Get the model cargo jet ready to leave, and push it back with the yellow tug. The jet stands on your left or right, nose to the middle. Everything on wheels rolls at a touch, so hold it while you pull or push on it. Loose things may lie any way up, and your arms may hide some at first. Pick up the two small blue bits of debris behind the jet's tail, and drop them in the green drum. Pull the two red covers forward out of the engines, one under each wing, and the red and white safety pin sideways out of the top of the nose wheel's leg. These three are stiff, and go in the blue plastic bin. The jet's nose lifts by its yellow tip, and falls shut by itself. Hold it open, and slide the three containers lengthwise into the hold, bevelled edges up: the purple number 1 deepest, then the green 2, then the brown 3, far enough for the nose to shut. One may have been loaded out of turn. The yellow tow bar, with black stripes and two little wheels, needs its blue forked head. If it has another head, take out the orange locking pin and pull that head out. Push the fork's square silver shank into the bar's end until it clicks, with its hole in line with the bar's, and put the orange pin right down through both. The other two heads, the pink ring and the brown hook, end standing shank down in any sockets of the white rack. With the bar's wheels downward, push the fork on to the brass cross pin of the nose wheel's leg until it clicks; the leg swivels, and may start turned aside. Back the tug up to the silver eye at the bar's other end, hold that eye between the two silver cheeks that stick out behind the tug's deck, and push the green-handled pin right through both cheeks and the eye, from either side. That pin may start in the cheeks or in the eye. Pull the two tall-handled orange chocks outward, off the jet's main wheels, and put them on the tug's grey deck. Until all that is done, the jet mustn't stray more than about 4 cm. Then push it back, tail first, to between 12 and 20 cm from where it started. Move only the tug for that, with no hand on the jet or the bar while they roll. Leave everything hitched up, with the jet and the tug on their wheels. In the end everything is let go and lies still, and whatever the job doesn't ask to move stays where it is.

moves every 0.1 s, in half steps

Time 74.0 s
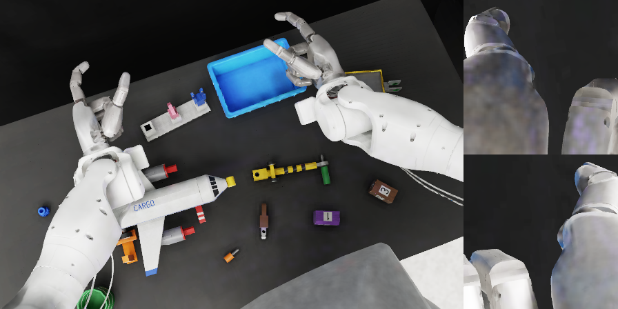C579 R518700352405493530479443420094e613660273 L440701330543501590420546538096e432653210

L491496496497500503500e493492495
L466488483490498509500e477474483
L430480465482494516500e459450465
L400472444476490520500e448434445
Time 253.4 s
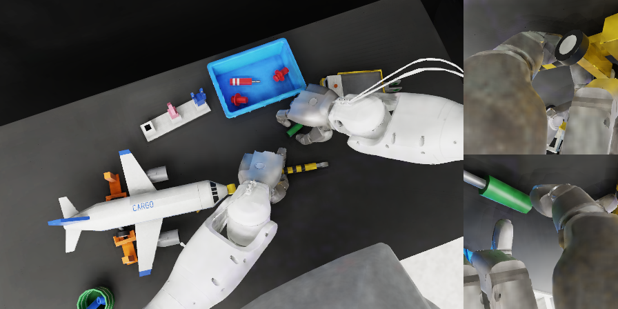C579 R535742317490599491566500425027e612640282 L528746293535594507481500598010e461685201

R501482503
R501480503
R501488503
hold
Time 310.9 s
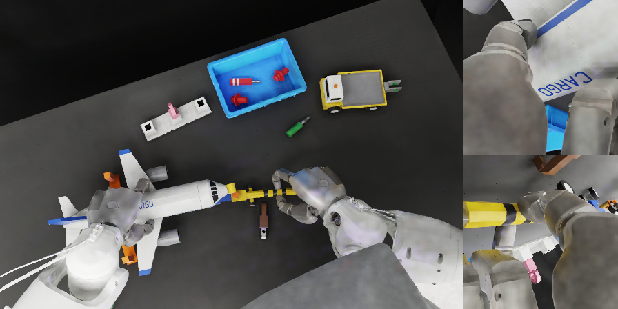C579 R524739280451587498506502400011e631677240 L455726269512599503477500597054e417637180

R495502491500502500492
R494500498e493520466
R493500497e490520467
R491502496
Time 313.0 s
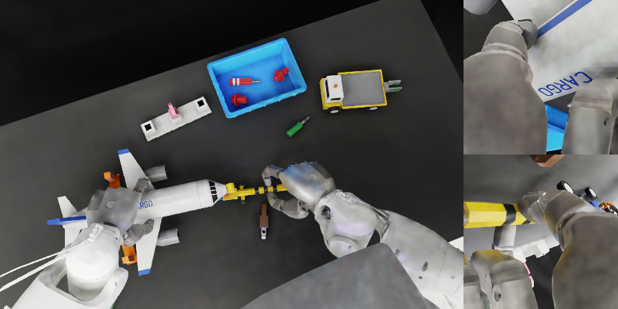C579 R520740282450586495512501401011e624685228 L454726269511599503476500597054e417637179

R496512509499492513492
R496512509500494511492e494504498
R494510508498494510492e494504498
R493510506498494510492
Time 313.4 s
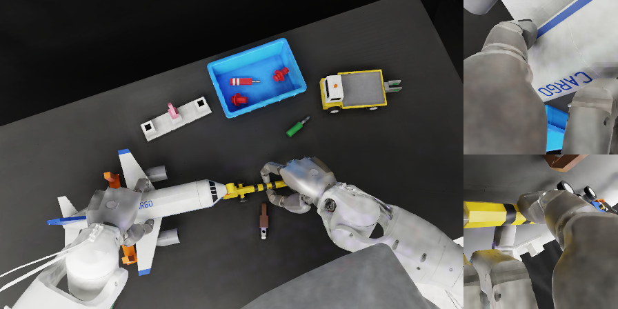C579 R519743284444582492516501401010e624685228 L454726269511599503477500597054e417637179

R495508507498496510493
R497504503499498506523 L503500499499500497525
R497498501501498503523 L503500499499500497525
R498498499500500500514 L498500499500500500513
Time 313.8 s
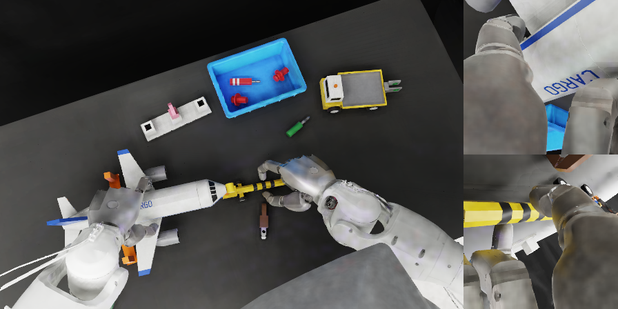C579 R518743284440580490518501402027e624685229 L456726268513599502477501597072e417637180

L495500502
L495502502
L496502500
L496500500
R504490502 L494488499
R508478501 L494476499
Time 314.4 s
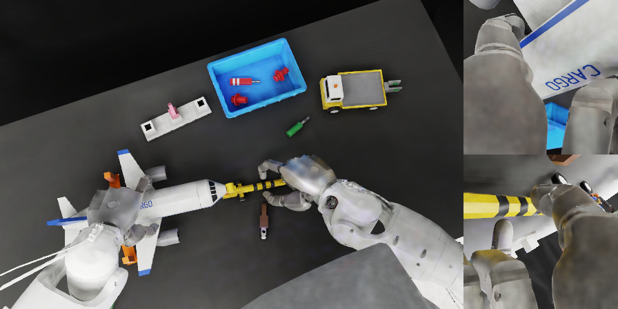C579 R519741285441580490518501402028e624685229 L456724268513599502477501597072e417636179

R508484501 L493480501
R506486501 L493484501
R508480501 L492480499
R506490501 L492488499
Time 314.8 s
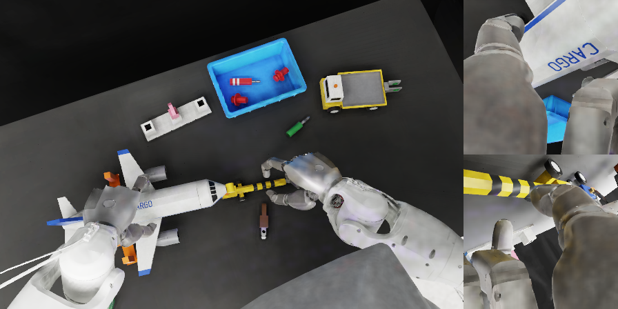C579 R520738285441580490518501402028e626683229 L455720269513599502477501597072e417635177

L494498499
L496500500
L496500500
L496502500
L494502499
L496500500
L496500500
L496500500
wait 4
R494496498500496500500e499498506
R480490491504484500500e500494526
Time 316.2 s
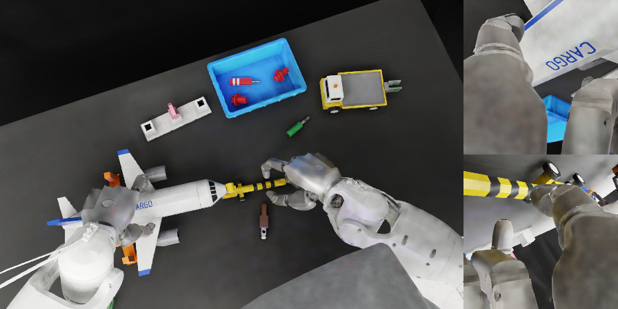C579 R519737284441580489521502402028e627683231 L455720268513599502477501597072e417635177

R466480483509472499500e501488548
R464478478512464498500e501478564
R471482472515458496500e502468575
R488490473515454491500e504458578
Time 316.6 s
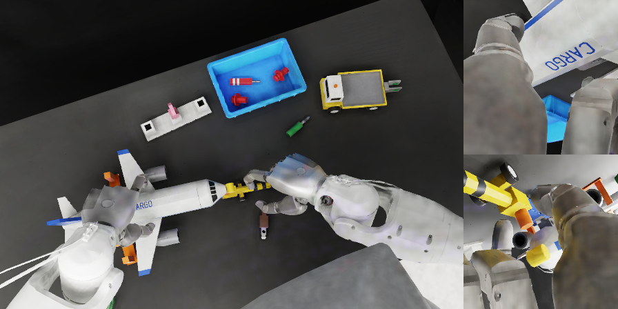C579 R513734277448583479549509413028e627677244 L455720269513599502477501597072e417635177

R506496481514456488500e505452574
R524504489511462485500e508446567
R537508494509468484500e509446554
R542508503508474486500e510452542
